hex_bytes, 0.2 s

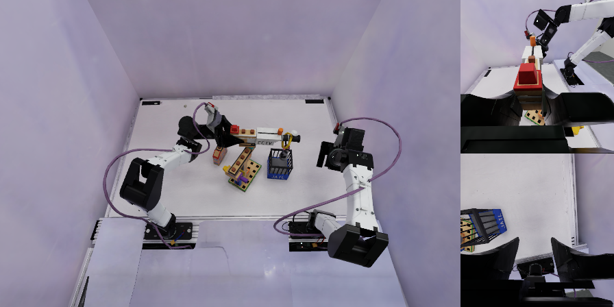R 394 785 408, 14 83 54, 97 0 -25, 74. L 30 663 467, 99 -13 -9, -9 2 -100, 31. Camera 953, -2 86 51, 100 2 0

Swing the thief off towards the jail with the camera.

8008008008008008001768037E77FE7BD7FF7FEFFF
